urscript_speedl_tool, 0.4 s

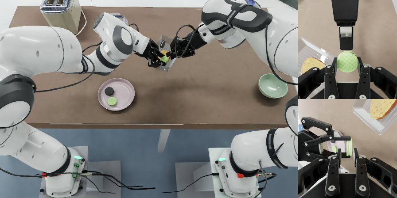R 103 730 582, -71 71 -6, 70 71 5, 28. L 69 760 578, 71 71 4, 6 0 -100, 43. Camera 911, 1 89 45, 100 -1 0

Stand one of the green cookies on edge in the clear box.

speedl(in_tool([-0.001, 0.007, 0.057, 0.00, 0.00, 0.00]), a=5) # right
rq_move(173) # right
speedl(in_tool([0.002, -0.003, 0.003, 0.00, 0.00, 0.00]), a=5) # left
rq_move(131) # left
